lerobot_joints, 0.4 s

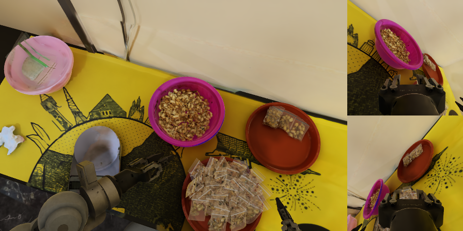R joints -135 70 49 135 82 -11 3, 286 -291 110, 87 13 -47, -33 -57 -75, 44. L joints 79 -41 -3 -123 -91 20 -17, 395 32 100, 56 -67 -49, -20 -68 70, 43. Camera 296 7 757, 33 2 -95, 8 -100 1
{"right_j1.pos": -134.5, "right_j2.pos": 69.5, "right_j3.pos": 49.2, "right_j4.pos": 134.5, "right_j5.pos": 81.9, "right_j6.pos": -11.2, "right_j7.pos": 2.6, "right_grip.pos": 43, "left_j1.pos": 78.6, "left_j2.pos": -40.6, "left_j3.pos": -3.5, "left_j4.pos": -122.6, "left_j5.pos": -90.7, "left_j6.pos": 20.1, "left_j7.pos": -16.9, "left_grip.pos": 43}

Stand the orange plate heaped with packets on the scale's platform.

{"right_j1.pos": -142.8, "right_j2.pos": 72.1, "right_j3.pos": 49.7, "right_j4.pos": 134.2, "right_j5.pos": 78.7, "right_j6.pos": -9.1, "right_j7.pos": -3.9, "right_grip.pos": 43, "left_j1.pos": 78.5, "left_j2.pos": -40.5, "left_j3.pos": -0.7, "left_j4.pos": -124.7, "left_j5.pos": -88.6, "left_j6.pos": 20.4, "left_j7.pos": -18.3, "left_grip.pos": 43}
